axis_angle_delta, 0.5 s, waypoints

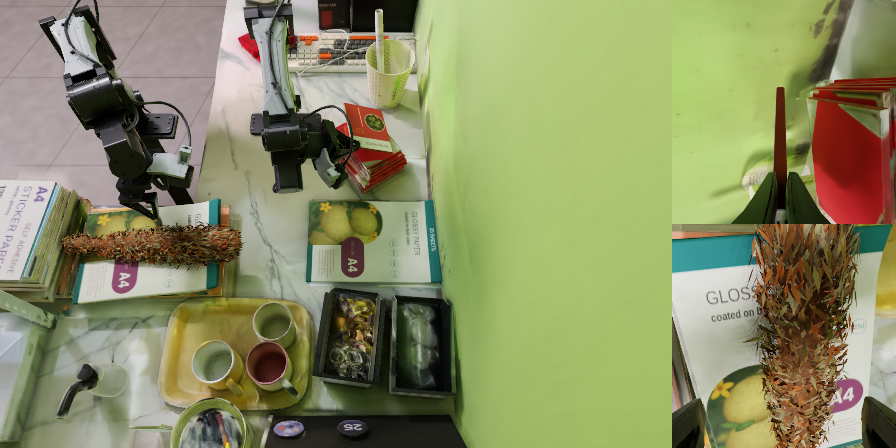R 367 -14 219, 23 12 -97, 97 1 23, 79. L 208 390 184, -28 88 -39, 10 -38 -92, 7. Camera 828 345 1014, -45 0 -89, 0 100 0

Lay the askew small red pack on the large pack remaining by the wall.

right position: 0.0 -0.1 0.0; rotation: -0.85 -0.46 -0.26 0.2; gripper: 7.9
left position: 8.9 -1.8 -2.8; rotation: -0.14 0.13 -0.98 23.8; gripper: 0.0
